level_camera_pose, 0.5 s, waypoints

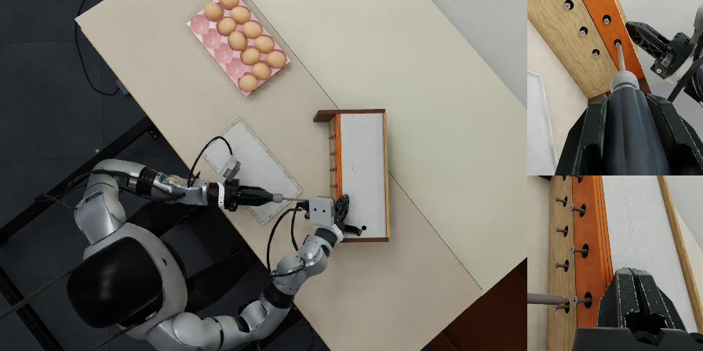R 182 1091 -11, 46 50 73, 81 -57 -13, 0. L 5 1118 -7, 100 0 -8, -3 -91 -41, 26. Camera 1221, 0 100 4, 100 0 0
R545773247546550573581443487000 L501779248600500492497409459026

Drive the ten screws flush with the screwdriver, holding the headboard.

R544777246544554572584446489000 L502780249600500493497409458000
